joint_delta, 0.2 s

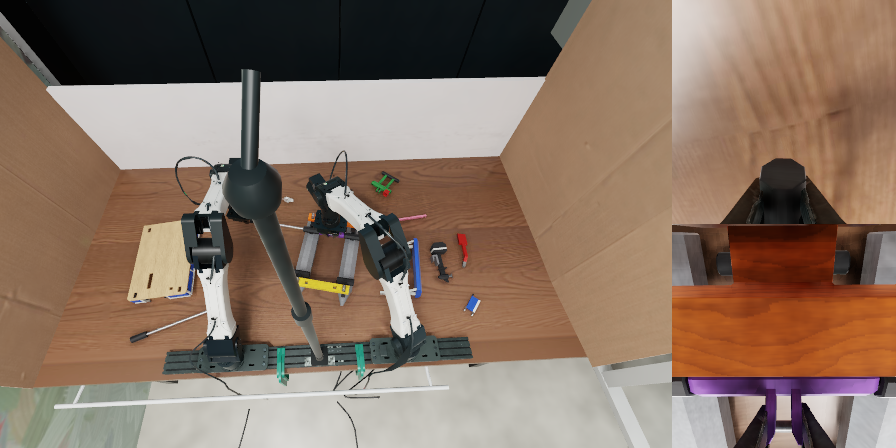R joints 29 124 103 -69 0 41, 368 -48 84, 0 0 -100, -22 -98 0, 16. L joints -1 132 114 -72 -1 -78, 451 244 69, 0 1 -100, 97 -22 0, 18. Camera -149 -35 1010, 51 -3 -86, -5 -100 0

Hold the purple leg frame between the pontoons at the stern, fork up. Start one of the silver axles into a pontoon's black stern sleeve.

R500500500500500500484 L491485470512510487482
